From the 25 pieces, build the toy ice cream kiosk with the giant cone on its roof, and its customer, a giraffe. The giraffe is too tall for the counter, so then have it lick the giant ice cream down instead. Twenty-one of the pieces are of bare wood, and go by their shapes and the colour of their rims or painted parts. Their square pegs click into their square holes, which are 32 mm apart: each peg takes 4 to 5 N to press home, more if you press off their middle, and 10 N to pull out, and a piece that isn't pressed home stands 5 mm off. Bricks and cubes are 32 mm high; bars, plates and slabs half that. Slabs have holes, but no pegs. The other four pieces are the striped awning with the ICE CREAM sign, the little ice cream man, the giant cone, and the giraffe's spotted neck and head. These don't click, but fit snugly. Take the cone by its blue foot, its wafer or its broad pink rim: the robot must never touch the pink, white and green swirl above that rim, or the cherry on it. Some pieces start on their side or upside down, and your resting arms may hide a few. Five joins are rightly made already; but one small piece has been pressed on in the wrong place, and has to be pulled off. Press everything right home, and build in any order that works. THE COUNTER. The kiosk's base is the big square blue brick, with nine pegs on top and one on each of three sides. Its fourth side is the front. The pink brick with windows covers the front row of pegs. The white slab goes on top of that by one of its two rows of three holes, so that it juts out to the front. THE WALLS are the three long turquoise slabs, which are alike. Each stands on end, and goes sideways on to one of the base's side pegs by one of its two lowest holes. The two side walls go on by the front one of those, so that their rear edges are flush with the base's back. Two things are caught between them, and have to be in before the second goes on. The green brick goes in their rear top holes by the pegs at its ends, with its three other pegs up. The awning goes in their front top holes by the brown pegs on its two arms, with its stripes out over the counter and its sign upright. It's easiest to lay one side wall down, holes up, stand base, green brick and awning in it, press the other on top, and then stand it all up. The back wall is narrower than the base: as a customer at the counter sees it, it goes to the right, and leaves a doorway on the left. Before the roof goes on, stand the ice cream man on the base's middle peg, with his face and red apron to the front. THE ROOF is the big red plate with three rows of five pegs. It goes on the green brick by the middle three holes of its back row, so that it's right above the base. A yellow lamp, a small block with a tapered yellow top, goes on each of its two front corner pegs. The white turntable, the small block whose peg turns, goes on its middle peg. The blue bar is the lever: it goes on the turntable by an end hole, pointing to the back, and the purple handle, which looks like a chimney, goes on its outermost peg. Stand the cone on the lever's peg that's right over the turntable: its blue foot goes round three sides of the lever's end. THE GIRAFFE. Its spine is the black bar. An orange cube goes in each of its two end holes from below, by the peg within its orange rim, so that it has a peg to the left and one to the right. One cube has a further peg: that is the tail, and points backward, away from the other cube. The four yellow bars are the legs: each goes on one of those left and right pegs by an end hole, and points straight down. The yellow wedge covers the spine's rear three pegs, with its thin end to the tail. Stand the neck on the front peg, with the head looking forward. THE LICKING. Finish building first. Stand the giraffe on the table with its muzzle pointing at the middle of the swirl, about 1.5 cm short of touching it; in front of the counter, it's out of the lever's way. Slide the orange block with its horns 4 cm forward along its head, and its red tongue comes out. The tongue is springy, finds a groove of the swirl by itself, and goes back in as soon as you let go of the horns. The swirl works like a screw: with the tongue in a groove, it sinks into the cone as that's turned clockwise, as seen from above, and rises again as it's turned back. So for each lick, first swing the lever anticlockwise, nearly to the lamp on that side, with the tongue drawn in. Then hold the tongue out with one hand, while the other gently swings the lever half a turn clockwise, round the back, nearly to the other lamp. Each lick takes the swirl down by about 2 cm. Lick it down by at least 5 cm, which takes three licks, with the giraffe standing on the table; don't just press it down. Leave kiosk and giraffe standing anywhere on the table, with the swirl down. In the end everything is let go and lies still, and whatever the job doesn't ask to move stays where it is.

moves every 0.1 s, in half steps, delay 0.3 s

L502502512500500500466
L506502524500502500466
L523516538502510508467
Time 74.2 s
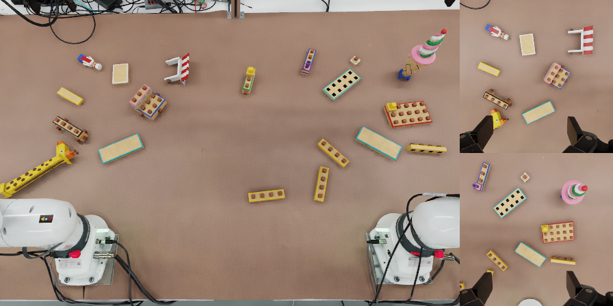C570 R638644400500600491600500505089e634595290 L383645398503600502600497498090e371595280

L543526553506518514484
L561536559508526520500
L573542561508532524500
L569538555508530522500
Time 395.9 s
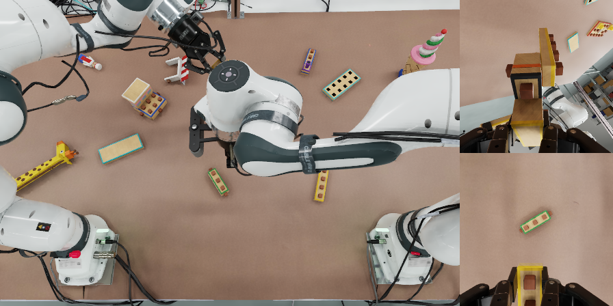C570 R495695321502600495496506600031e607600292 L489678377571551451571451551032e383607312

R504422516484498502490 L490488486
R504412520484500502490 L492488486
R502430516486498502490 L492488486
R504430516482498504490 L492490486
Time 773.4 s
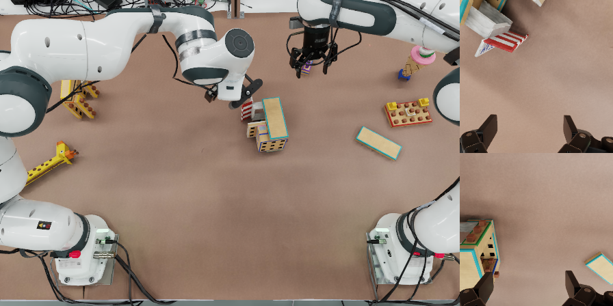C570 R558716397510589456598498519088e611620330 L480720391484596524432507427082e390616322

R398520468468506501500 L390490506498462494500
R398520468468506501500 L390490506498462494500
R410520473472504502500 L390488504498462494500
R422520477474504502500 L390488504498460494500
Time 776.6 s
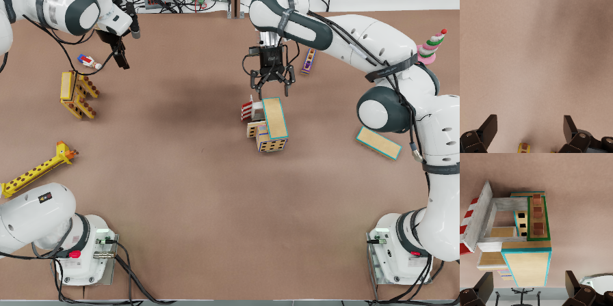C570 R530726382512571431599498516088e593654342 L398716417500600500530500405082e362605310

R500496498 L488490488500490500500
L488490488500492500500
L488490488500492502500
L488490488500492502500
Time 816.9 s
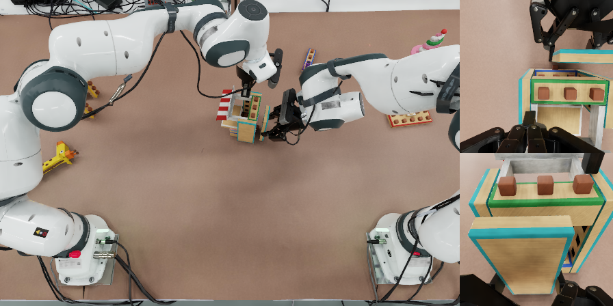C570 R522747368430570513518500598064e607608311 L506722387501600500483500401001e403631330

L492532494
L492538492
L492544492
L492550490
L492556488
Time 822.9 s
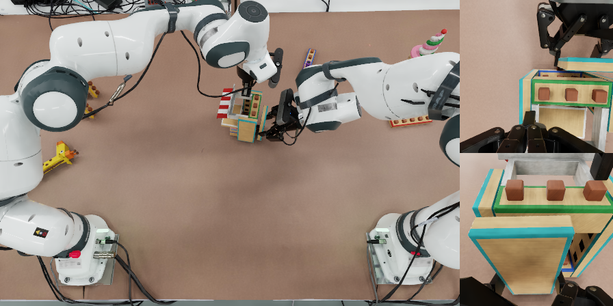C570 R520747368430570514519499598064e602608307 L507722389501600502483502401001e403631330

R484510510 L490574482494502502500
R484510510 L490574482494502502500
R484510510 L490574482494502502500
R484510508 L490574482494502502500
R492504504 L490574482494502502500
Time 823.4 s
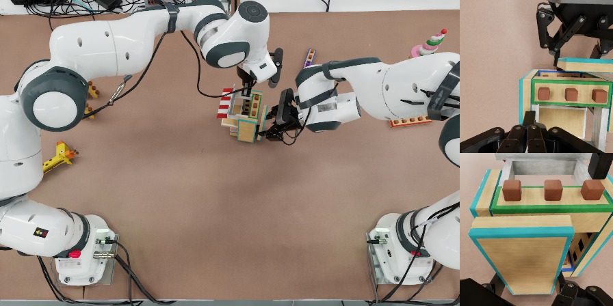C570 R520747369430570514521501598064e602608307 L507722389501600502483502401001e403631330

R500498498500500500490 L490574482494502502500
R506496496 L490574482494502502500
R510496494 L490574482494502502500
R514496494 L490574482494502502500
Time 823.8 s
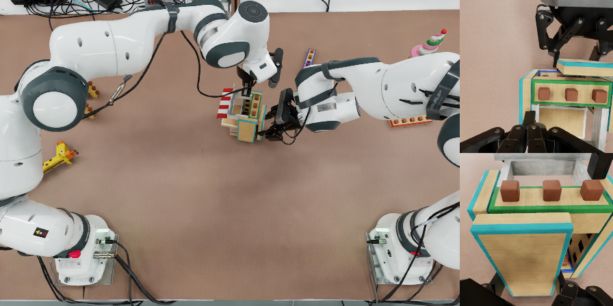C570 R519748369430570514521501598064e602608308 L507722389501600502483502401001e403631330

R518496492 L490574482494502502500
R520496496500498502490 L490574482494502502500
R520498500 L490574482494502502500
R520498498 L490574482494502502500
R520498496 L490574482494502502500
R518500494 L490574482494502502500
R518500492 L490574482494502502500
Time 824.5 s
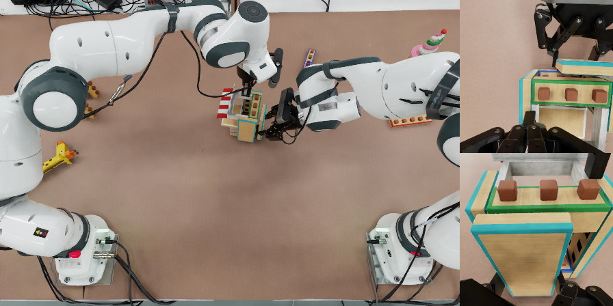C570 R520747370429569514521501598064e602608308 L507722389501600502483502401001e403631330

R518500492 L490574482494502502500
R518500492 L490574482494502502500
R518500492 L490574482494502502500
R518500492 L490574482494502502500
R518500492 L490574482494502502500
R514496494 L490574482494502502500
R510494498 L490574482494502502500
R506490500 L490574482494502502500
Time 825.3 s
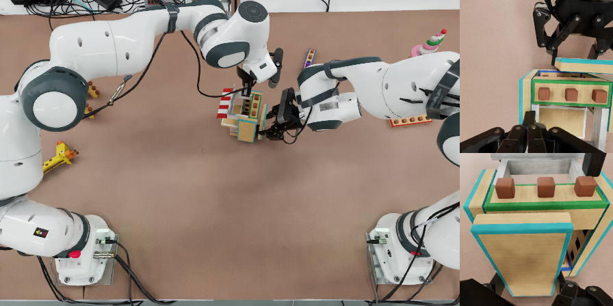C570 R521748369429569514521502598064e602608308 L507722389501600502483502401001e403631330

R506490500 L490574482494502502500
R506490500 L490574482494502502500
R506490500 L490574482494502502500
R506492500 L490574482494502502500
R506492500 L490574482494502502500
R506492500 L490574482494502502500
R506494498 L490574482494502502500
R504494498 L490574482494502502500
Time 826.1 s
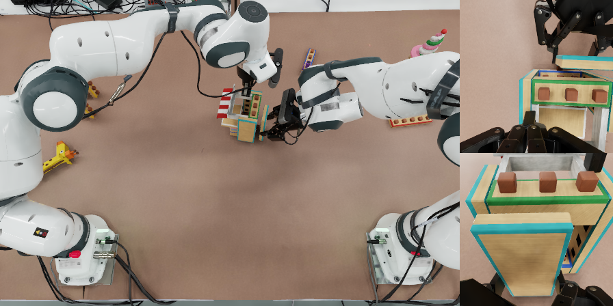C570 R521748369429569514520502598064e602608308 L507722389501600502483502401001e403631330

R504494498 L490574482494502502500
R504494498 L490574482494502502500
R504494498 L490574482494502502500
R502498500500498502490 L490574482494502502500
R500502502500498506490 L490574482494502502500
R500504502 L490574482494502502500
R500506502 L490574482494502502500
R498508504 L490574482494502502500
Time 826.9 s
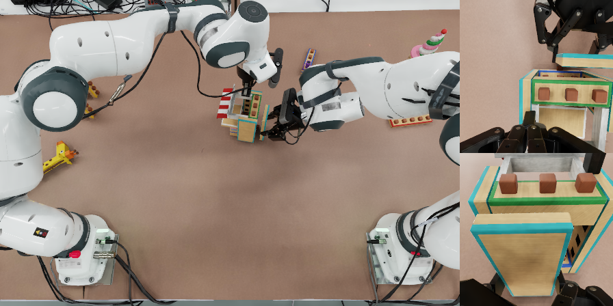C570 R522747369428569513520502598064e603608308 L507722389501600502483502401001e403631330

R496508504 L490574482494502502500
R494510504 L490574482494502502500
R494510504 L490574482494502502500
R494512504 L490574482494502502500
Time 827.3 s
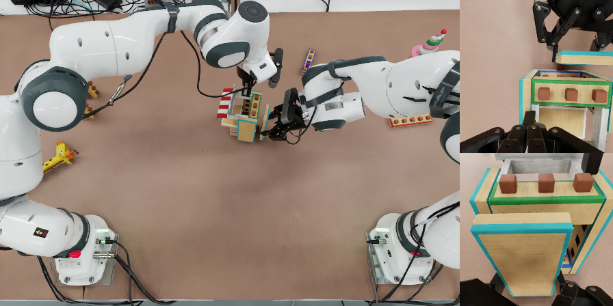C570 R522747369427567513519503598064e603608308 L507722389501600502483502401001e403631330

R492512504 L490574482494502502500
R492512504 L490574482494502502500
R492512504 L490574482494502502500
R490512504 L490574482494502502500
R490512506 L490574482494502502500
R490512506 L490574482494502502500
R490512506e482510502 L490574482494502502500
R488512506e480510500 L490574482494502502500
R488512506 L490574482494502502500
R488512504 L490574482494502502500
R490512504 L490574482494502502500
R490512506 L490574482494502502500
R490512508 L490574482494502502500
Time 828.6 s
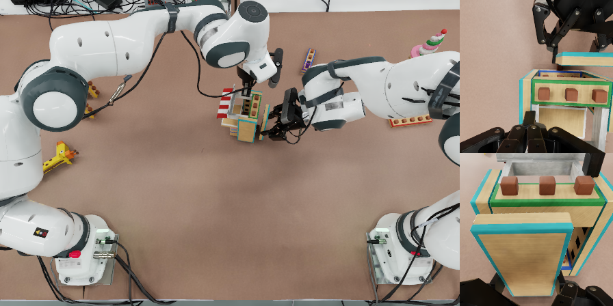C570 R521747369427567512518502598064e603608307 L507722389501600502483502401001e403631330

R490512508 L490574482494502502500
R490512508 L490574482494502502500
R490510508 L490574482494502502500
R490510508 L490574482494502502500
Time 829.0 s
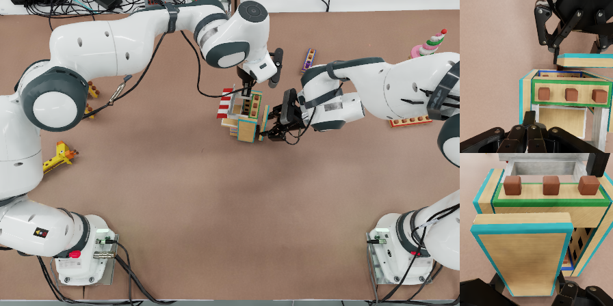C570 R521747369427567512518502598064e602608307 L507722389501600502483502401001e403631330

R490510510 L490574482494502502500
R490510510 L490574482494502502500
R490510510 L490574482494502502500
R490510508 L490574482494502502500
R488510508 L490574482494502502500
R488510508 L490574482494502502500
R490510508 L490574482494502502500
R490508508 L490574482494502502500
R488506508 L490574482494502502500
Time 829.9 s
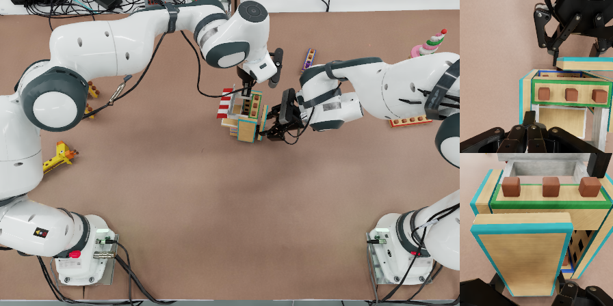C570 R520748369427567512517501598064e602608308 L507722389501600502483502401001e403631330

R488504508e482506496 L490574482494502502500
R486504506e482506494 L490574482494502502500
R486504504 L490574482494502502500
R486504504 L490574482494502502500
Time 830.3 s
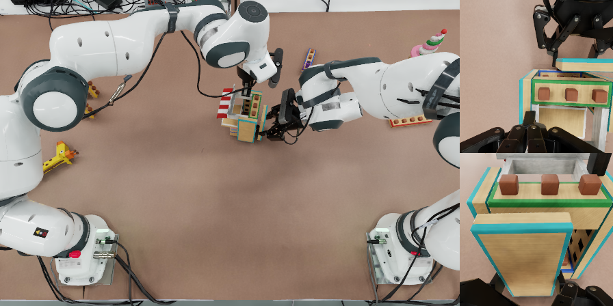C570 R520748369427567512518501598064e601609308 L507722389501600502483502401001e403631330

R488504504 L490574482494502502500
R490504504 L490574482494502502500
R492504504 L490574482494502502500
R494504504 L490574482494502502500
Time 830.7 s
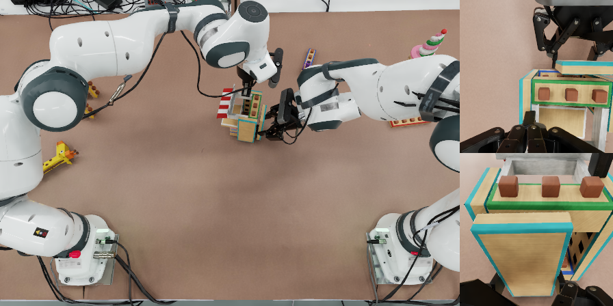C570 R519748369427568512517501598064e600609307 L507722389501600502483502401001e403631330

R494504504 L490574482494502502500
R496504502 L490574482494502502500
R496502502 L490574482494502502500
R490502504 L490574482494502502500
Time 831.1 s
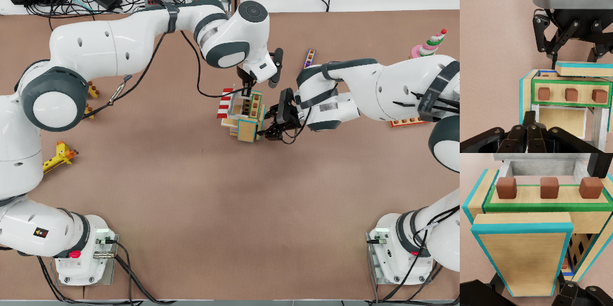C570 R519748370427567513519502598064e599609307 L507722389501600502483502401001e403631330

R486502504 L490574482494502502500
R480502506 L490574482494502502500
R474502506 L490574482494502502500
R470502508 L490574482494502502500
R466502507 L490574482494502502500
R470502508 L490574482494502502500
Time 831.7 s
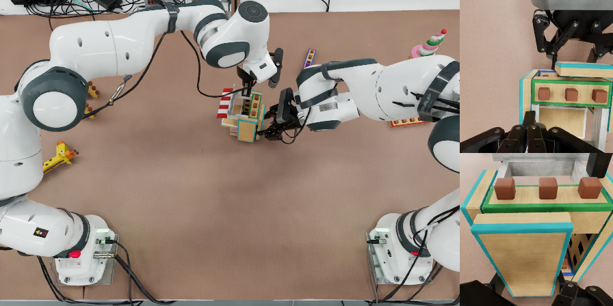C570 R518748370427567513519502598064e599609307 L507722389501600502483502401001e403631330

R474502508 L490574482494502502500
R476502508 L490574480494502502500
R476502508 L490574480494502502500
R476502508 L490574480494502502500
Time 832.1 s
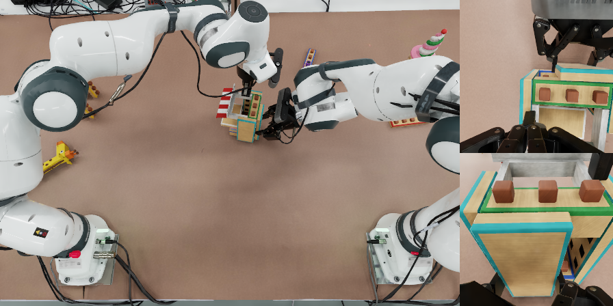C570 R517748370428568513519502598064e599609307 L507723389501600502483502401001e403631330

R476502508 L490574480494502502500
R476502508 L490574480494502502500
R476502508 L490574480494502502500
R468502507 L490574480494502502500
R462502509500504500490 L490574480494502502500
R456502511 L490574480494502502500
R456502511 L490574480494502502500
R458502511500502496490 L490574480494502502500
R458502511500498494490 L490574480494502502500
R458502511500494496490 L490574480494502502500
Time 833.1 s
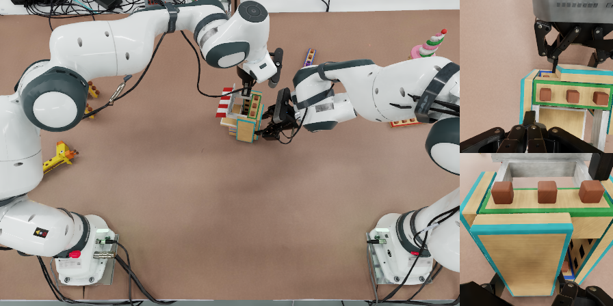C570 R516748370428568514521503598064e598609307 L507722389501600502483503401001e403631330

R460502513500488498490 L490574480494502502500
R462502511502486504490 L490574480494502502500
R464502511504486510490 L490574480494502502500
R464502511504490514490 L490574480494502502500
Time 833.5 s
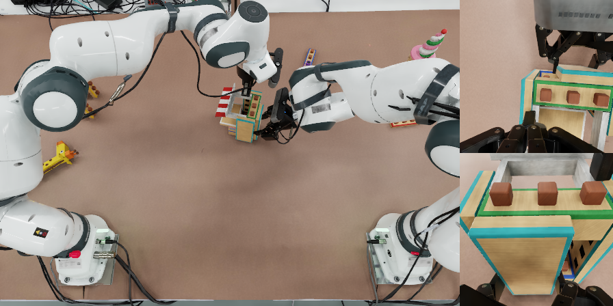C570 R516749370431571513522503598064e598610306 L507722389501600503483503401001e403631330

R466502511506492516490 L490574480494502502500
R466502511506496514490 L490574480494502502500
R464502511506502512490 L490574480494502502500
R464502511504502506490 L490574480494502502500
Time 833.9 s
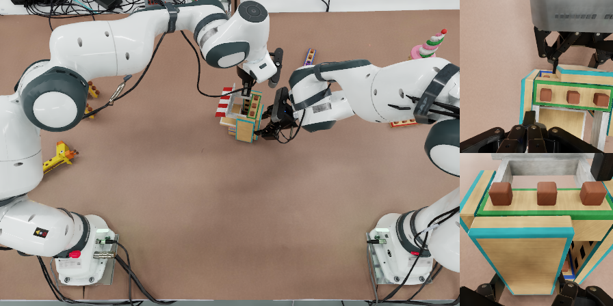C570 R516749370429569512520504598064e598610307 L507723389501600503483503401001e403631330

R464502511504502500490 L490574480494502502500
R466502511502498496490 L490574480494502502500
R466502511502494494490 L490574478494502502500
R466502511502492498490 L490574478494502502500
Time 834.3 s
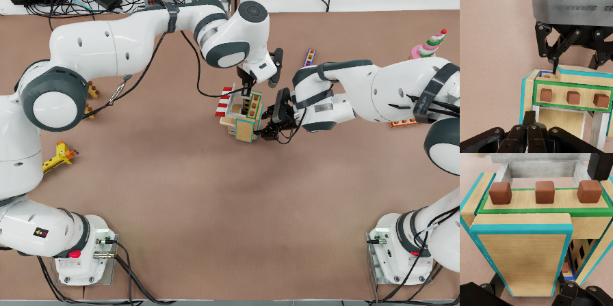C570 R516748370428568514522504597064e598610307 L507722389501600503483503401001e403631330

R468502511504490502490 L490574478494502502500
R468502511504492502490 L490574478494502502500
R468502511504492504490 L490574478494502502500
R468502511504492504490 L490574478494502502500
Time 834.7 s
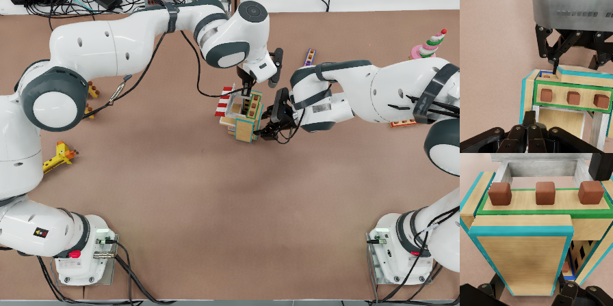C570 R516749370429569514523504597064e598610307 L507723389501600503483503401001e403631330

R468502511504492504490 L490574478494502502500
R468502511504492504490 L490574478494502502500
R468502511504492504490 L490574478494502502500
R468502511504492504490 L490574478494502502500
R468502511504492504490 L490574478494502502500
R476500508502494502490 L490556478494502502500
R486498504 L490538478494502502500
R496498500500498502490 L490524478494502502500
R504496496500500500490 L490510478494502502500
R504496496500500500518 L490500478494502502500
R504496496500500500518 L490490478494502502500
R506494496500500500518 L490480480494502502500
R510492496500500500515 L490470480494502502500
R516484494 L490450482494502502500
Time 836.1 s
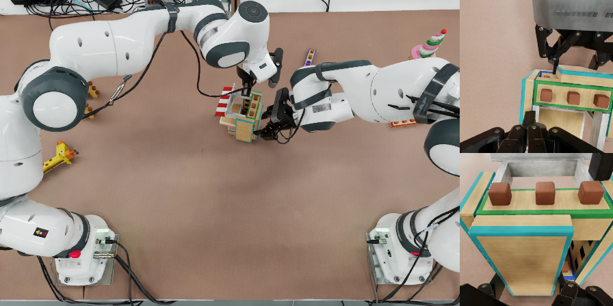C570 R516749370429569514523504597067e598610307 L507722389501600503483503401001e403631330

R522478492 L488432482494502502500
R536466491 L474422486494498502500
R550454487 L460420489494494502500
R566444497500498502500 L436434495496480504540
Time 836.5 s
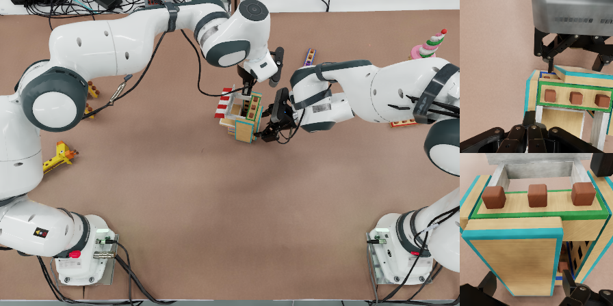C570 R516748370429569514523504597082e598609306 L507720389501600503483503401001e403630329

R578436507498494502500 L418452501496466504540
R588438521496490502500 L410470501498462504540
R592444531494488504500 L404484496498462504535
R593452536494486504500 L406492492498464504521
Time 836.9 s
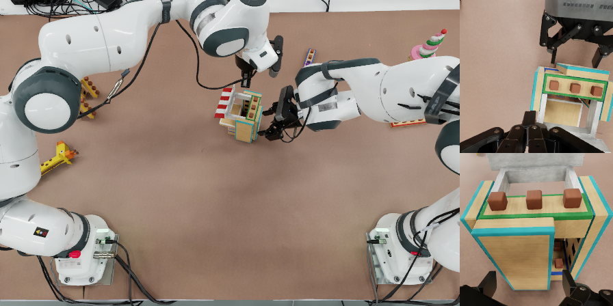C570 R521744371429569514522503597082e603606305 L504710392501600504492504400015e400627328

R591460537494484500500 L410494493500464504508
R589466537492484496500 L412494495500464504500
R583468537492486494500 L412492495500464502500
R579466541492488490500 L412492497502464502500
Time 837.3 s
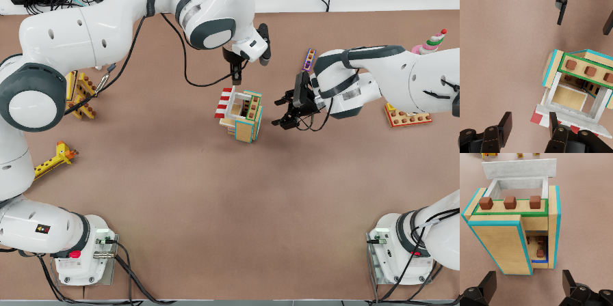C570 R533737378427568508516506599082e610603304 L493709396499600504511504401049e395623327

R577464545494488488500 L410492497502464502500
R577464549494490486500 L410494497502464502500
R579464549494490482500 L410494495502464502500
R581466549492492478500 L410496495502464502500
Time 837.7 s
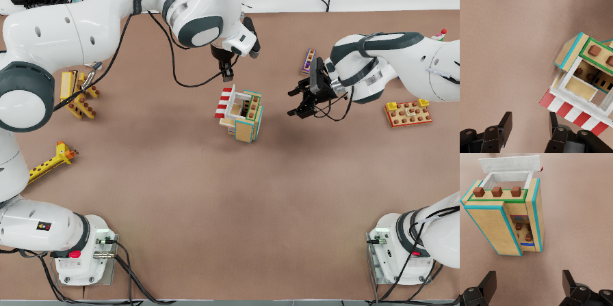C570 R546733385430572500510509599082e615602305 L484709399498600505529506404049e391619325

R581466549492494478500 L410496495502464502500
R581466549494496474500 L410496497502464500500
R585468549494498472500 L410496497502462500500
R585470547494498470500 L410498497502462500500
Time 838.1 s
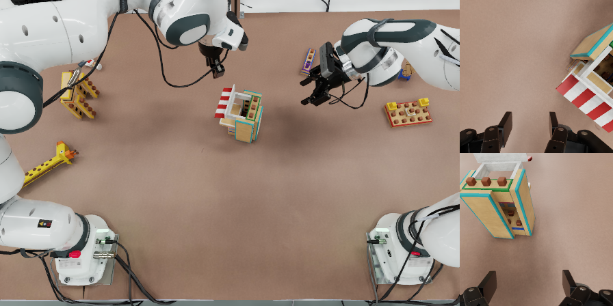C570 R557729393438578495507512599082e617602306 L475710402496600507545508411049e387616322

R585470545495500468500 L408498497502462500500
R587470547497504464500 L406500496502460500500
R579474543497504466500 L412500493502464500500
R579476541499506464500 L408500495502460500500
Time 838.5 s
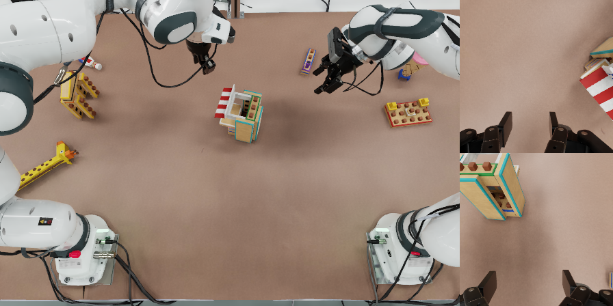C570 R569725401450586493508513599082e619602307 L465710406495600508560510421049e384613320

R583476541499508460500 L404502496502458500500
R569482535501508466500 L416500493502464500500
R567480537501510464500 L410502497502460500500
R573480541503512460500 L404504498502456498500
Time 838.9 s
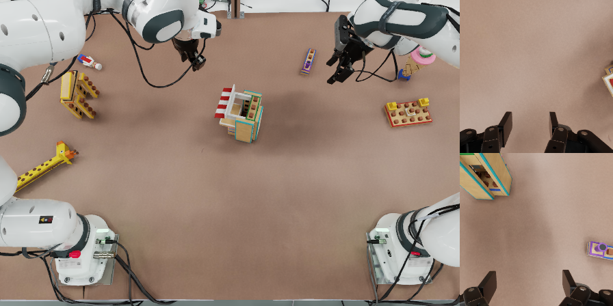C570 R581721408466594494514511598082e620602307 L454711410493599510574512434049e382611318

R557486533503510466500 L420502491502464498500
R550488531502510470500 L414504495502462498500
R548492529502508472500 L408506495504458498500
R540496525500506476500 L422504489502466498500
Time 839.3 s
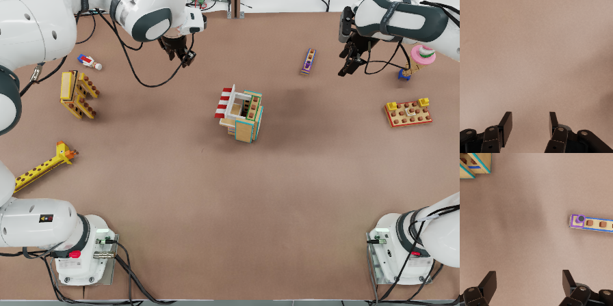C570 R590717413482598497521507597082e620602307 L444713414491599510585513449049e379610317

R536498523500506480500 L414506493502464498500
R532498521500506480500 L408508495504458498500
R528500516500504484500 L422506491502464498500
R524500514500502486500 L416510493504462498500
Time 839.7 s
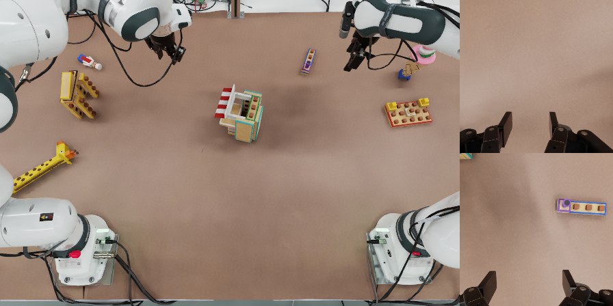C570 R595716416491600499526504597082e619602307 L434715417490599511592514464049e377609316

R522500512500502486500 L410512497504460498500
R520500510500502488500 L422508493504466498500
R516500508500500490500 L414510495504464498500
R514500506500500492500 L408512497504458498500
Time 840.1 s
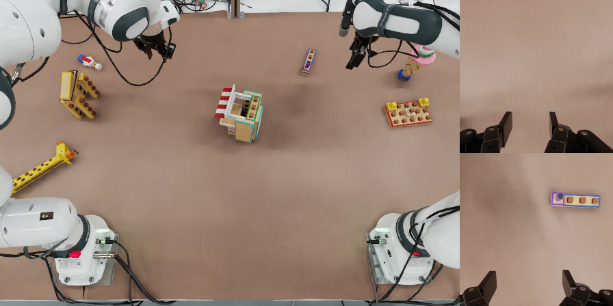C570 R597715417495600499528502596082e618603308 L424718421488599512598514483049e376609316

R514500506500500492500 L422508493504464500500
R514502506500500492500 L416512497504464500500
R512502506500498492500 L412516501506460500500
R512502506500498492500 L422516499506466500500
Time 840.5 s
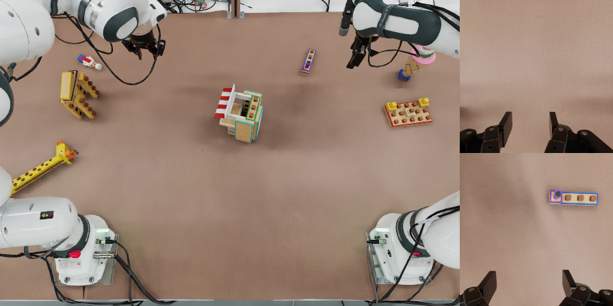C570 R597715418496600500529501596082e618603308 L414721424487598512599513501049e374609317

R512502506500498492500 L416522503506464500500
R512502506500498492500 L410526505506462498500
R514502506500500492500 L422524503504466498500
R510502504498500494500 L418530507506464498500
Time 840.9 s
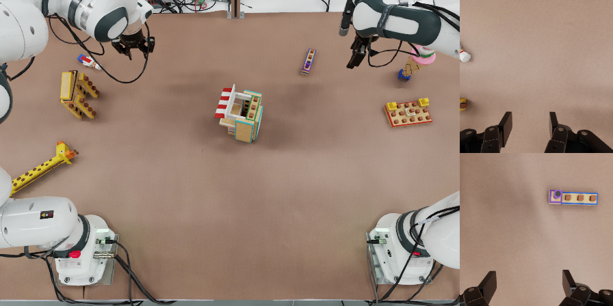C570 R597715418496600500529501596082e618603308 L404723426485598512597512519049e372609317

R506500502 L416536511506462498500
R506500502 L428532509504466500500
R504500502 L422536511504464498500
R504500502 L418536515506462498500
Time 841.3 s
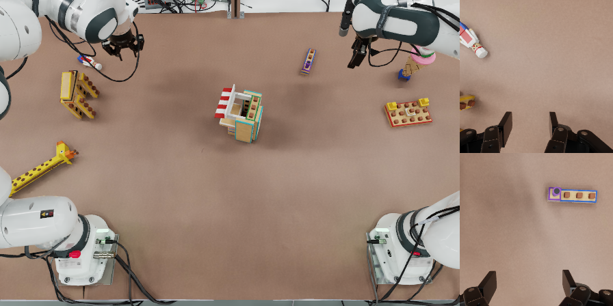C570 R598715418499600499528501596082e618603308 L393726429484598513592511537049e370610318

R504500502 L426530517506466498500
R504500500 L420532521506464498500
R504500500 L418534523506462498500
R504500500 L426530521506466498500
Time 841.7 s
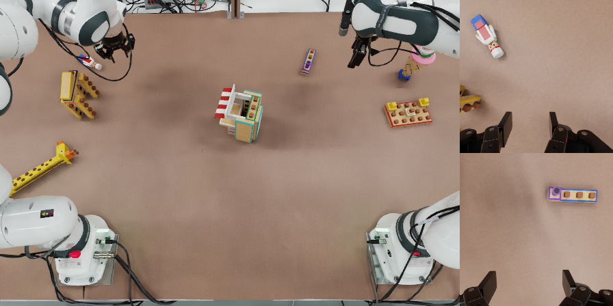C570 R598715418499600499528501596082e618603308 L383731432482598512585509553049e368612321

R504500500 L422534523506464498500
R504500500 L418536525506460498500
R504500500 L426532523506466498500
L424534525506464498500
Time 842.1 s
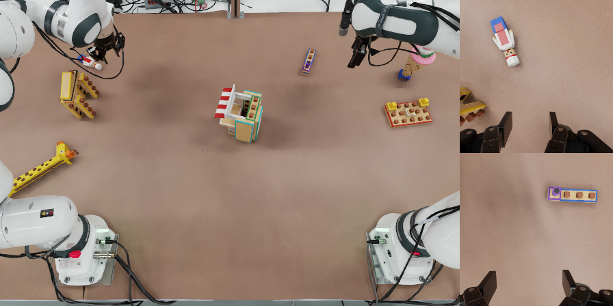C570 R598715418499600499528501596082e618603309 L373736435481597512574507567049e366615324

L426536523508464496500
L430532521506466498500
L436532517506470498500
L446528515504474498500
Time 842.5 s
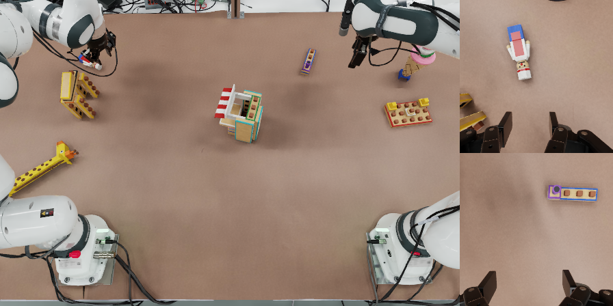C570 R599715418500600499528501596082e617603309 L364741438479597512561504579049e364618327

L454524511504478498500
L466516507502486498500
L470514506502490498500
L474512504502494498500
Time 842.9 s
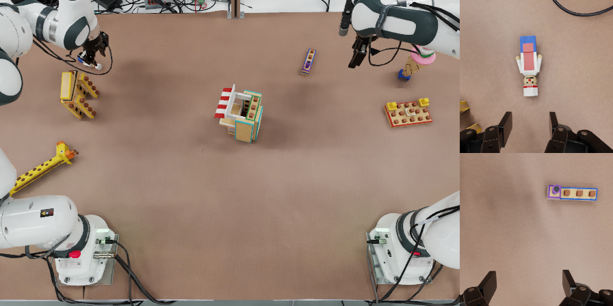C570 R599715418500600499528501596082e617603309 L357746441478597511550501586049e363621330

L472514502
L472514502
L472512500
L474512500
